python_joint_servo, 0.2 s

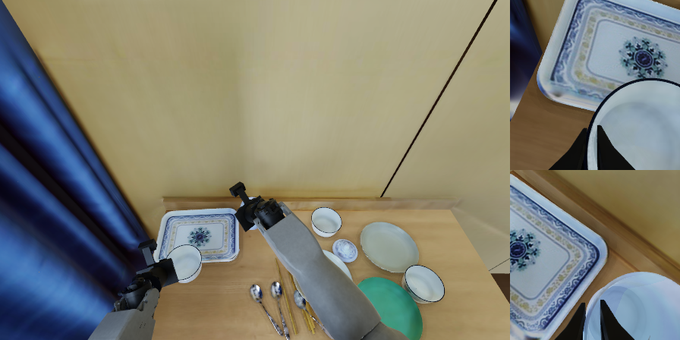R joints -18 -3 34 78 0 -49 12, 641 108 155, 54 40 -74, 65 -76 6, 12. L joints -19 22 -1 -103 48 35 -24, 484 345 94, 67 6 -74, 27 -95 17, 8. Torso joints -170. Base. Camera 157 60 878, 69 1 -73, 0 -100 -1
right.servo_j([-0.318, -0.047, 0.601, 1.365, 0.007, -0.851, 0.209])
right.gripper.move(0.012)
left.servo_j([-0.324, 0.385, -0.014, -1.797, 0.837, 0.612, -0.421])
left.gripper.move(0.008)
torso.move(-0.170)
base.move(0.000, 0.000, 0.000)

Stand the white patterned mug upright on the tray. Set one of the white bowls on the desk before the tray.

right.servo_j([-0.339, -0.019, 0.631, 1.323, 0.015, -0.845, 0.214])
right.gripper.move(0.000)
left.servo_j([-0.356, 0.394, 0.024, -1.807, 0.868, 0.594, -0.429])
left.gripper.move(0.000)
